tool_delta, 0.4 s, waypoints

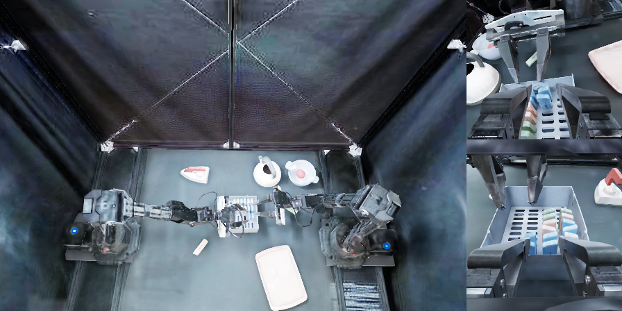R 108 1159 323, -93 38 -2, -3 0 100, 32. L 60 1132 287, 90 43 12, 3 20 -98, 29. Camera 1252, 1 90 44, 100 -1 0

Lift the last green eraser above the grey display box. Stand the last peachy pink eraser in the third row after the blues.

R517501468486498492501 L516517452491495533506
